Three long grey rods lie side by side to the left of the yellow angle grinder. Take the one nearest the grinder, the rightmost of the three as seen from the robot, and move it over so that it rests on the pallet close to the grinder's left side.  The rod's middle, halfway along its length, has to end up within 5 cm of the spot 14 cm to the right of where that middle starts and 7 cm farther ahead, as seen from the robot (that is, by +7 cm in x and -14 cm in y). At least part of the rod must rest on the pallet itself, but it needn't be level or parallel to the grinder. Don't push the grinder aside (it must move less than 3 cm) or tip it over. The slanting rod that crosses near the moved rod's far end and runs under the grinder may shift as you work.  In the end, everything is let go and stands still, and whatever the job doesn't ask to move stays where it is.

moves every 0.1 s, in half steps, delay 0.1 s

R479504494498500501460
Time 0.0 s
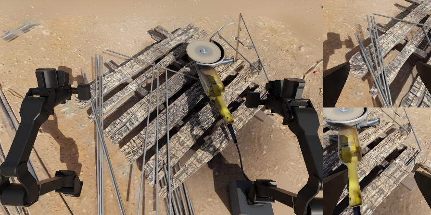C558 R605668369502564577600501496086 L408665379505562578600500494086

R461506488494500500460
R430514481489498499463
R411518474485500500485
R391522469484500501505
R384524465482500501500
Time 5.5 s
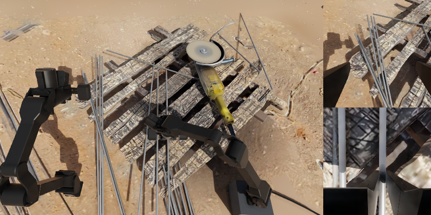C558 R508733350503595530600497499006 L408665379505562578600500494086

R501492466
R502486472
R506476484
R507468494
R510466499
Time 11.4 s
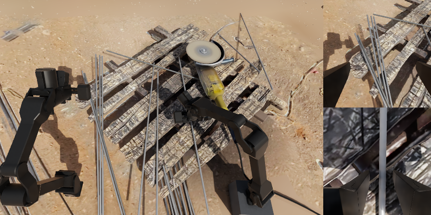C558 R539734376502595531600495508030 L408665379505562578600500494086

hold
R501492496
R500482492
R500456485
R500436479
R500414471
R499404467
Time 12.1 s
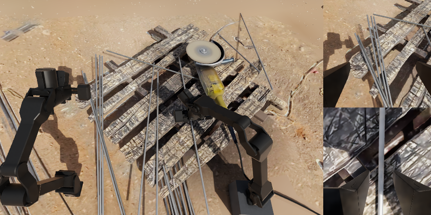C558 R539723372502595531599495509030 L408665379505562578600500494086

R499404469
R500412471
R500438477
R500456485
R500480494
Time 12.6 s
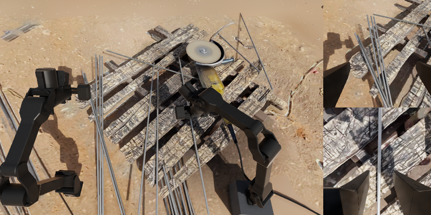C558 R538704366502595531599495509030 L408665379505562578600500494086

R500492500
hold
hold
hold
hold
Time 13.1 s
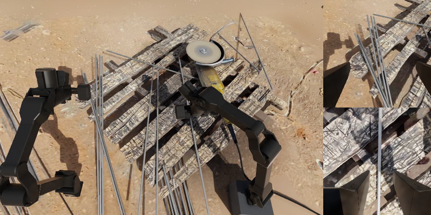C558 R538703366501595531599495509030 L408665379505562578600500494086

hold
hold
hold
hold
hold
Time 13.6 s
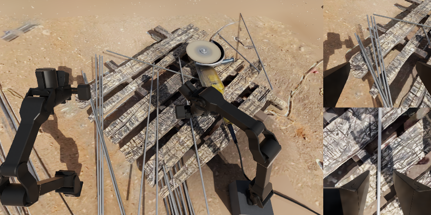C558 R538703366502595532599495509030 L408665379505562578600500494086

hold
hold
hold
hold
hold
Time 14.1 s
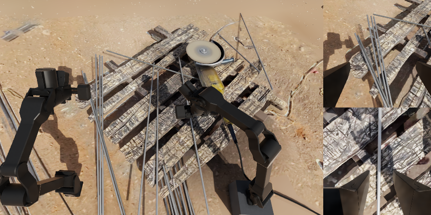C558 R538703366502595532599495509030 L408665379505562578600500494086

done
